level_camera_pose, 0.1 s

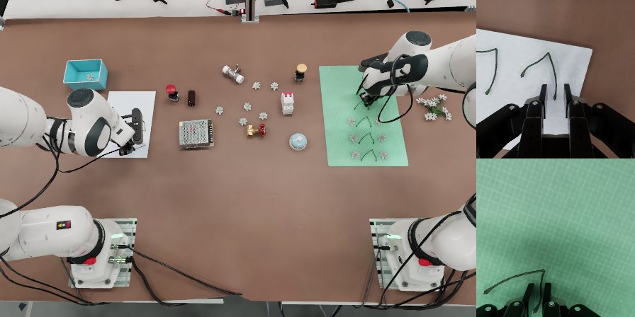R 492 1014 581, 0 100 0, 94 0 33, 14. L -434 995 397, 0 100 0, 15 0 -99, 23. Camera 1032, -3 94 33, 100 3 0
R623754395500600500594500533014 L391749349500600500515500401023

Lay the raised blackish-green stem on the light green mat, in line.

R620747394500600500594500533055 L391749349500600500515500401022
